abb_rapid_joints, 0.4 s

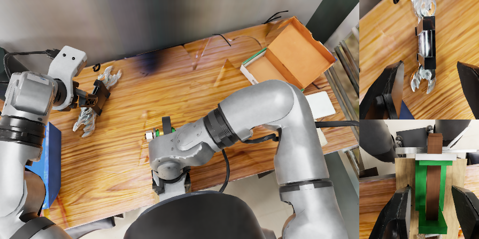R joints -99 -28 98 -18 15 10 59, 142 15 44, -26 3 -97, 14 99 0, 41. L joints -95 50 -72 34 -53 68 -38, 388 153 101, 28 -26 -92, -62 -78 3, 55. Camera 87 15 698, 30 -8 -95, -27 -96 0
T_ROB_R: MoveAbsJ [-99.4,-28.4,97.9,-18.3,15.0,10.0,59.5], vmax, fine, tool0;
T_ROB_R: g_MoveTo 41.4;
T_ROB_L: MoveAbsJ [-94.8,49.9,-72.1,34.4,-53.1,67.7,-38.4], vmax, fine, tool0;
T_ROB_L: g_MoveTo 55.2;

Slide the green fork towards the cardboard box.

T_ROB_R: g_MoveTo 0.0;
T_ROB_L: MoveAbsJ [-94.9,49.8,-72.4,34.7,-52.7,67.6,-38.7], vmax, fine, tool0;
T_ROB_L: g_MoveTo 55.9;
